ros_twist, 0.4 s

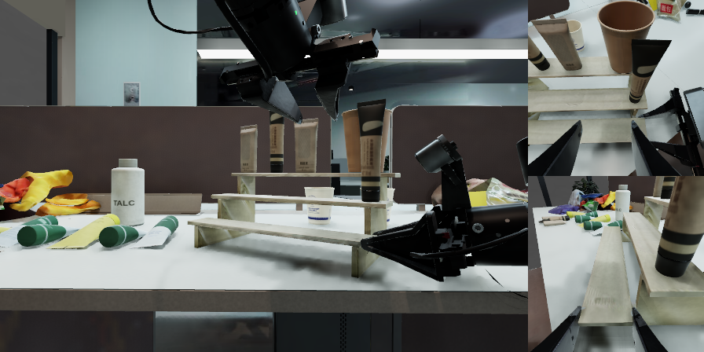R 317 -134 39, 54 83 -17, 84 -55 -1, 49. L 327 -59 189, 72 -45 -54, -54 -84 -2, 44. Camera -38 -5 116, 100 2 0, 2 -100 0

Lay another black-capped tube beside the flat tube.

right_twist: {linear: {x: 0.000, y: 0.000, z: 0.000}, angular: {x: 0.00, y: 0.00, z: 0.00}}
right_gripper: {position: 0.042}
left_twist: {linear: {x: -0.002, y: -0.058, z: 0.002}, angular: {x: -0.10, y: -0.14, z: -0.09}}
left_gripper: {position: 0.043}
